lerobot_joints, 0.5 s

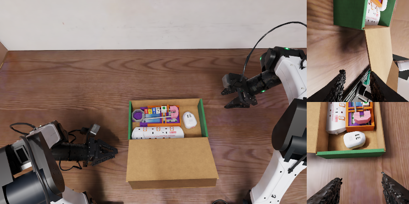R joints -11 119 103 -85 -39 -107, 374 -220 152, -2 64 -77, 100 2 -1, 50. L joints 25 96 42 -69 57 33, 197 190 89, 10 -87 -48, 13 -46 88, 30. Camera -13 41 818, 50 1 -87, 0 -100 -1
{"right_j1.pos": -11.2, "right_j2.pos": 118.8, "right_j3.pos": 103.0, "right_j4.pos": -85.0, "right_j5.pos": -39.1, "right_j6.pos": -106.7, "right_grip.pos": 54, "left_j1.pos": 24.7, "left_j2.pos": 96.1, "left_j3.pos": 42.0, "left_j4.pos": -68.9, "left_j5.pos": 57.1, "left_j6.pos": 32.6, "left_grip.pos": 32}

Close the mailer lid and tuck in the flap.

{"right_j1.pos": -11.2, "right_j2.pos": 118.8, "right_j3.pos": 103.0, "right_j4.pos": -85.0, "right_j5.pos": -39.1, "right_j6.pos": -106.7, "right_grip.pos": 54, "left_j1.pos": 29.9, "left_j2.pos": 96.7, "left_j3.pos": 32.0, "left_j4.pos": -64.4, "left_j5.pos": 53.2, "left_j6.pos": 42.1, "left_grip.pos": 32}
